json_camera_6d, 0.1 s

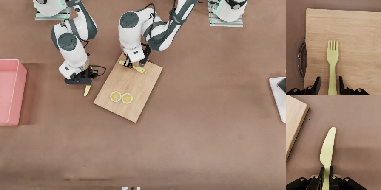R -285 -83 1122, -2 33 94, -100 -1 -2, 14. L -55 -168 1121, -1 33 95, -38 87 -30, 40. Camera 1057, 2 -33 -94
{"right": {"position": [-0.285, -0.083, 1.122], "rotation": [-0.002, 0.943, -0.332, -1.000, -0.009, -0.021], "gripper": 0.014}, "left": {"position": [-0.055, -0.168, 1.121], "rotation": [0.926, 0.358, -0.116, -0.377, 0.875, -0.305], "gripper": 0.040}}

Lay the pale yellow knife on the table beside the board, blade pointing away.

{"right": {"position": [-0.284, -0.084, 1.117], "rotation": [0.017, 0.946, -0.324, -1.000, 0.011, -0.020], "gripper": 0.036}, "left": {"position": [-0.056, -0.167, 1.121], "rotation": [0.926, 0.359, -0.115, -0.377, 0.874, -0.307], "gripper": 0.040}}
